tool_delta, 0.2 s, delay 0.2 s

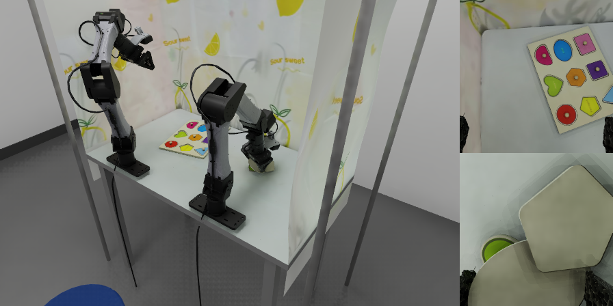R 106 757 1090, 7 95 30, 60 20 -77, 74. L -344 430 1323, 44 76 48, 73 0 -68, 94. Camera 787, 0 54 84, 100 0 0

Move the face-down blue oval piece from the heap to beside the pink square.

R502500499500501500431 L500500500500500500501
